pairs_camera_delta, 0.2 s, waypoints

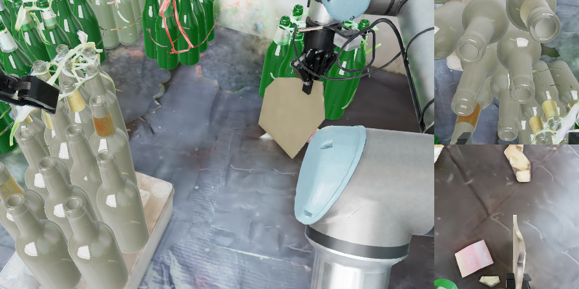R 217 -135 952, -5 75 66, -84 32 -44, 7. L -284 -60 595, 7 18 98, -99 -11 9, 87. Camera 850, 2 -64 -77

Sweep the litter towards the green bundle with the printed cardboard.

R: position x=+13 y=-9 z=+3 rotation rx=+0.6 ry=+0.6 rz=-1.2 grip=-7 | L: grip=+1
